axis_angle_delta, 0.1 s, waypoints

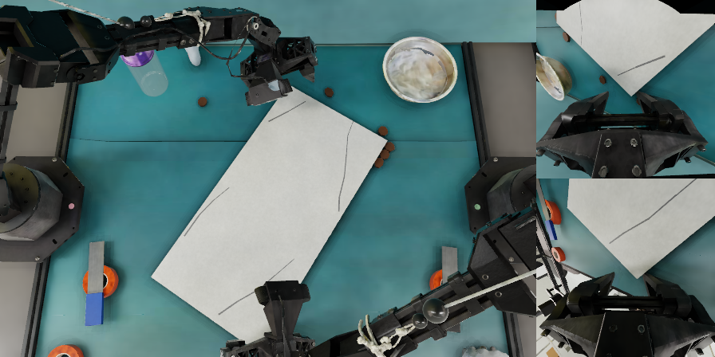R -250 41 26, 6 45 -89, 9 -89 -44, 61. L 272 -46 28, -6 -45 -89, -8 89 -45, 61. Camera -172 3 792, 29 1 -96, 0 -100 -1

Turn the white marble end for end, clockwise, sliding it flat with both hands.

right position: 0.8 -0.5 1.3; rotation: 0.52 -0.65 -0.55 1.8
left position: -1.0 0.5 1.1; rotation: -0.26 0.76 -0.60 2.4
